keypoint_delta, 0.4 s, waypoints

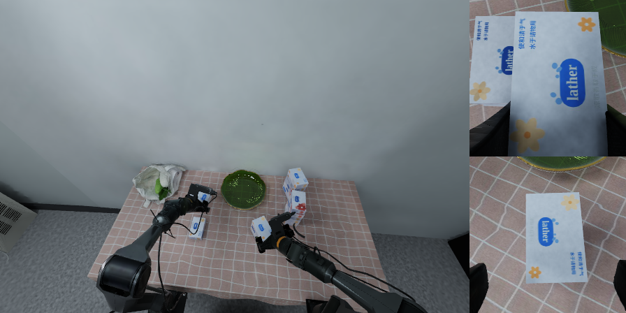R 145 816 276, -23 82 52, 92 1 39, 99. L -154 819 417, 21 84 50, 93 -2 -36, 56. Camera 962, 0 76 65, 100 -1 0

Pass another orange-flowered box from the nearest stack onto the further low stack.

R499508501502505496509499502 L498495503460499523535496493
